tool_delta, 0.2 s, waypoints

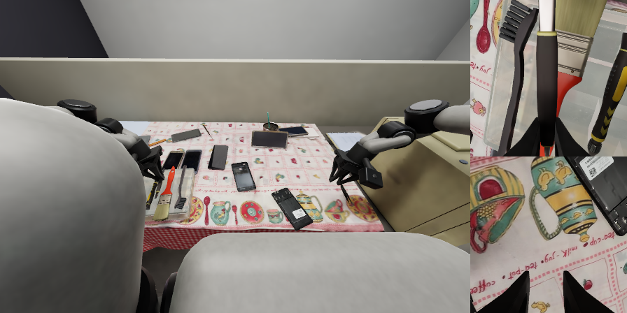R 331 400 296, -28 95 -13, -93 -23 30, 24. L -244 392 301, 32 93 -17, -91 26 -31, 10. Base. Camera 508, 0 70 71, 100 0 0

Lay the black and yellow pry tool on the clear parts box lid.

R494468507512493494501 L492523498489492509490 B500500500
